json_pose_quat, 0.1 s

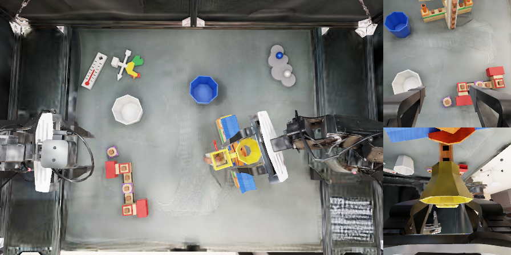R -16 -83 262, -22 73 -65, -96 -28 2, 44. L -6 236 272, 0 -57 -82, -100 -1 0, 58. Camera -8 10 864, 10 -1 -100, 1 -100 1
{"right": {"position": [-0.016, -0.083, 0.262], "rotation": [0.247, -0.724, 0.547, 0.340], "gripper": 0.044}, "left": {"position": [-0.006, 0.236, 0.272], "rotation": [0.212, 0.677, -0.672, 0.213], "gripper": 0.058}}

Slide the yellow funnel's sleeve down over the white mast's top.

{"right": {"position": [-0.016, -0.083, 0.259], "rotation": [0.249, -0.723, 0.547, 0.341], "gripper": 0.026}, "left": {"position": [-0.006, 0.237, 0.271], "rotation": [0.211, 0.677, -0.673, 0.212], "gripper": 0.059}}
